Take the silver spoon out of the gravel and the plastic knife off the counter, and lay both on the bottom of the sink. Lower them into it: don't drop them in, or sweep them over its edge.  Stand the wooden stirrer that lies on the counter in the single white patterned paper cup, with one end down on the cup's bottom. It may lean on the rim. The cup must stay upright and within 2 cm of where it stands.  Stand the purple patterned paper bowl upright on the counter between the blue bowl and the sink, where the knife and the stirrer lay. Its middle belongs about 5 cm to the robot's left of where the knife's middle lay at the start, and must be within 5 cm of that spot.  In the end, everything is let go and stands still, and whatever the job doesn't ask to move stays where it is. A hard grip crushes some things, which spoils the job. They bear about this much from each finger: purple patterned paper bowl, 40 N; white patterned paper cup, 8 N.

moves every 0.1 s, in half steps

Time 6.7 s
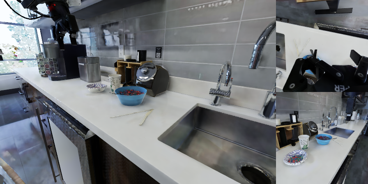C519 R428505391516598485417521552088e371435291

R516514501500500502460
R532528504500500506460
R552544507500500508460
R569556512501498510470
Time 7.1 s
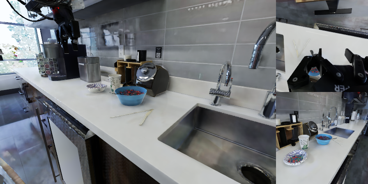C519 R430508391514598485417520553066e372434292

R577562514501498510479
R581564513501498512489
R581562513501496510500
R581562515501496510500
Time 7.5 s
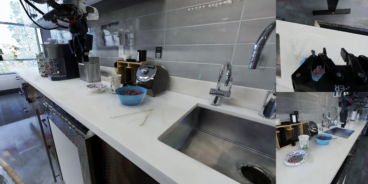C519 R442519392507599485417514553045e378432300

R579560516501496510500
R579558518501496510500
R581554519501496510500
R583554521503496510500
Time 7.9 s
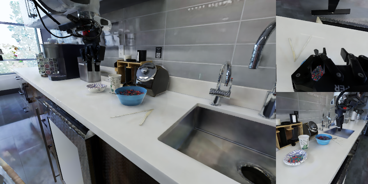C519 R452529393501599484416510553045e385431308

R583554523503496510500
R581554523503498512500
R561538521503498510500
R553532523503498510500
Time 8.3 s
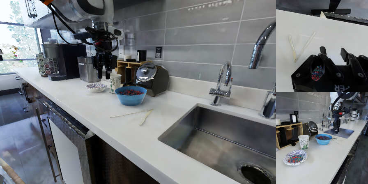C519 R462537394497599484415506553045e393431316

R547528523502498508500
R545524523504498508500
R541520520504498506500
R537518518504498506500
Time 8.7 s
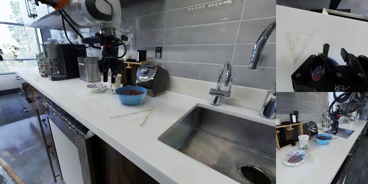C519 R467541395494598483415504553045e398432321

R533514518504498506500
R529512518506498506500
R527510516506498504500
R527510514506498504500
